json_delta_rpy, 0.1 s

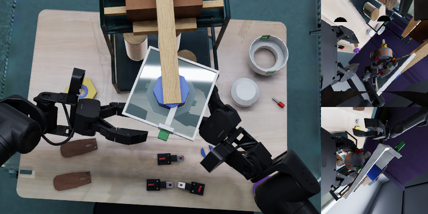R 410 36 310, 66 74 -10, 61 -46 65, 72. L 315 94 238, -6 -98 -19, -69 -9 72, 83. Camera 167 53 1206, 20 1 -98, 6 -100 0

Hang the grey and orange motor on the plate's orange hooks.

{"right": {"position": {"x": 0.3, "y": -0.9, "z": -1.7}, "rotation": {"roll": 0.1, "pitch": -0.4, "yaw": 0.0}, "grip": 0.54}}
